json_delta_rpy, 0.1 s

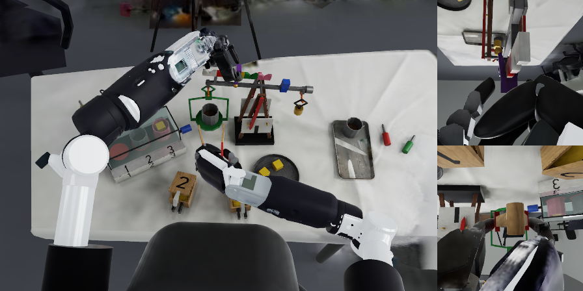R 410 21 101, 81 14 -57, -14 99 4, 46, tips 20 -7 149, 13 58 148, 0 30 93, -13 21 91, -33 33 93. L 530 -31 263, 12 -75 -65, 99 15 2, 36, tips 19 9 148, 29 65 138, 28 31 78, 40 30 74, 52 32 72. Camera 2 2 895, 48 1 -88, 1 -100 0

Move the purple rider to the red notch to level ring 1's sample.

{"right": {"grip": 0.55}, "left": {"position": {"x": -0.5, "y": 0.3, "z": 0.0}, "rotation": {"roll": 0.0, "pitch": -0.2, "yaw": 0.0}, "grip": 0.14, "thumb": {"thumb_x": -0.3, "thumb_y": 3.7, "thumb_z": -0.8}, "index": {"index_x": -0.2, "index_y": -3.4, "index_z": -0.8}}}
